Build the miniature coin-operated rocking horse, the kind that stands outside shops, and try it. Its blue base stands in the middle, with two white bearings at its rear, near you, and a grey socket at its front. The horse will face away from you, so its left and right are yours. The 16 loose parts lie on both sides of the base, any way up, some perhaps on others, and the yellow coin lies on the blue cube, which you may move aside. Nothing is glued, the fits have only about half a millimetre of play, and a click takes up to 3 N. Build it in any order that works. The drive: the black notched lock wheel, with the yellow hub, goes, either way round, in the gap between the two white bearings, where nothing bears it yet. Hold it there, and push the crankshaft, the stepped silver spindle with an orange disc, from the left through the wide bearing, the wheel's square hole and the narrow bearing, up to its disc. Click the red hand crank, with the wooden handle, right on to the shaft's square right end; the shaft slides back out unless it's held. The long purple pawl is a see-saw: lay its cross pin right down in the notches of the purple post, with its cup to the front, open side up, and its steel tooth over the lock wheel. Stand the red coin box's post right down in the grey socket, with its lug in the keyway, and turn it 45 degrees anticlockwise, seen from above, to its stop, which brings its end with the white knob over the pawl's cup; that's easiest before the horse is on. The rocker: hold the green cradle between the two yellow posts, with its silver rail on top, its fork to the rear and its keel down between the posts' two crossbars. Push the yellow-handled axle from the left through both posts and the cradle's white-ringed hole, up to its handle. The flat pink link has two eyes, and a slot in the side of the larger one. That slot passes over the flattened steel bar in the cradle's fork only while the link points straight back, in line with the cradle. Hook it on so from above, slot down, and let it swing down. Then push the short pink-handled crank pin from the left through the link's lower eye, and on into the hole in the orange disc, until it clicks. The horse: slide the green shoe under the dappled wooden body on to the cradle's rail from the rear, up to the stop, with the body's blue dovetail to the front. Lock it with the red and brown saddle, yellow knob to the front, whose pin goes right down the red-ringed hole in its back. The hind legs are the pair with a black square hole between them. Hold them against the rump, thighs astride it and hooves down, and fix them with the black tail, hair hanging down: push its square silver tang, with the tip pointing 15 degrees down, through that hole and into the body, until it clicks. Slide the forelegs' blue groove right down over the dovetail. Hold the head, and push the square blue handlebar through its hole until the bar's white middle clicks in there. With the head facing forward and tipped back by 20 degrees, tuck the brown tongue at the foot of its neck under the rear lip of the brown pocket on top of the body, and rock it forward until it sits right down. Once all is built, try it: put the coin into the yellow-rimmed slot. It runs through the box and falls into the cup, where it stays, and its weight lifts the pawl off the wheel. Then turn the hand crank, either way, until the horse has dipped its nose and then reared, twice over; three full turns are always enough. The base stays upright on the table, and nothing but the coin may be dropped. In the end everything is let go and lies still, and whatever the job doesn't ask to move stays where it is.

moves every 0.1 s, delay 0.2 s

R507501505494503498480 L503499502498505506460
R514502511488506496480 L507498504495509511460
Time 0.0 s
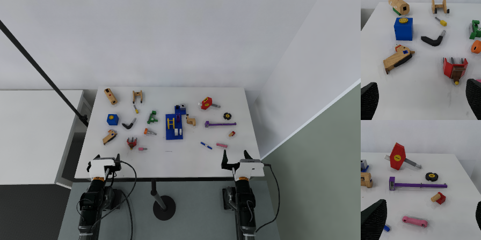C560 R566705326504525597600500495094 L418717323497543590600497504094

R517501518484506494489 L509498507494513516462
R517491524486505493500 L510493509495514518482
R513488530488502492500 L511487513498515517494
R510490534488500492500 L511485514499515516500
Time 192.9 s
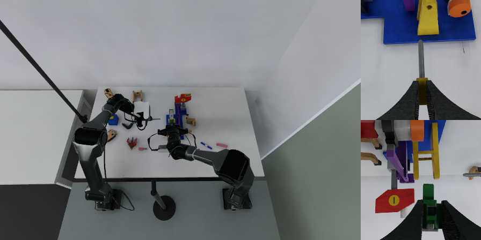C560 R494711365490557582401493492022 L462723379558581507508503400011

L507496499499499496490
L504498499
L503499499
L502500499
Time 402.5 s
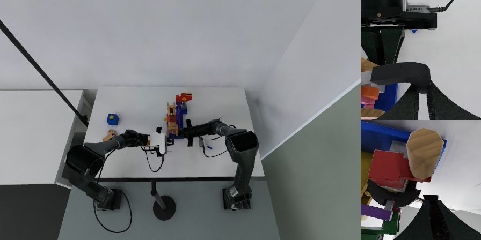C560 R500731359420560506507519402010 L492723343577562516506518402012

L500500505
L500500503
hold
hold
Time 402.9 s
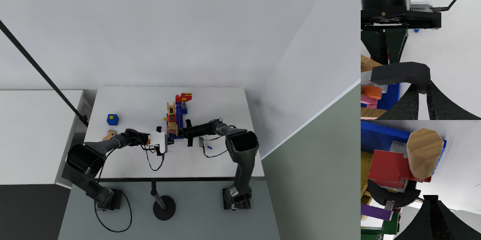C560 R500731359420560506507519402010 L492723344577562516506518402012

hold
L500500502
L500500504
L500500506
L500500508
L500500507
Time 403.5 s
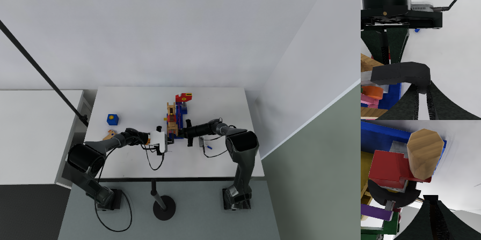C560 R500731359420560506506519402010 L492723344577562515505518402012

L500500505
L500500504
L500500504
L500500504
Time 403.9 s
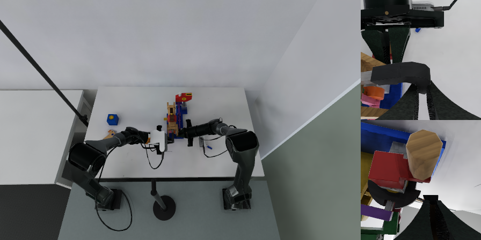C560 R500731359420560506506519402010 L492723345577562515505518402012

L500500504
L500500504
L500500503
R500499499500500500514 L499500503
R500499499500500500508 L499500503
R500499499500500500505 L499500503
L499500503
L499500502
L499500502
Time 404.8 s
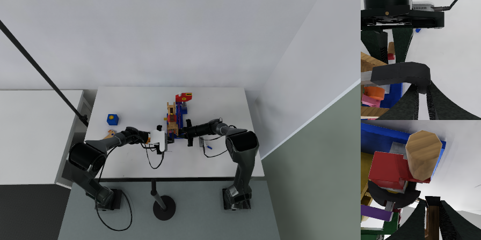C560 R500731359420560507506519402018 L493723346577562515505518402012

hold
L500500497
L500500497
L500500497
